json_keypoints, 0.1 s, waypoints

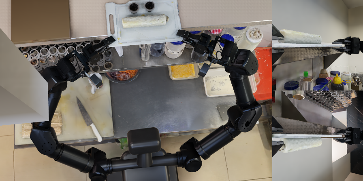R 478 -190 794, 50 86 0, 0 0 100, 18. L 477 96 796, 50 -86 0, 0 0 -100, 17. Camera -97 50 2076, 27 -3 -96, -10 -99 0
{"right": {"points": [417.6, -294.1, 794.4, 477.7, -190.3, 775.3, 477.9, -190.3, 813.4]}, "left": {"points": [416.0, 199.6, 795.4, 476.6, 96.0, 777.2, 476.5, 96.0, 814.2]}}

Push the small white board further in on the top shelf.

{"right": {"points": [418.6, -293.0, 793.0, 478.2, -189.0, 773.5, 478.4, -189.0, 812.0]}, "left": {"points": [415.0, 197.8, 795.4, 476.3, 94.7, 775.9, 476.4, 94.6, 814.2]}}
